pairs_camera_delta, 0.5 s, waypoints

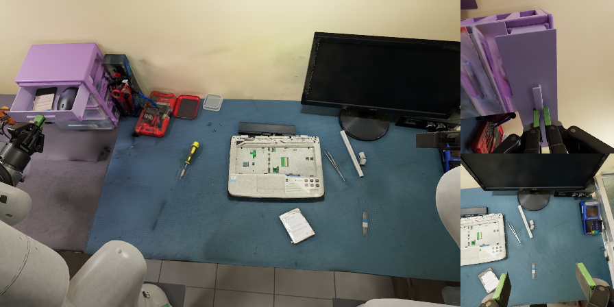R 426 -25 629, 11 -3 99, 99 0 -11, 88. L -579 -102 961, 29 -85 44, -7 -48 -88, 7. Camera 983, -7 -47 -88

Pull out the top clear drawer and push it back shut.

L: position x=+3 y=-78 z=+42 rotation rx=+0.2 ry=+0.2 rz=-0.1 grip=-7
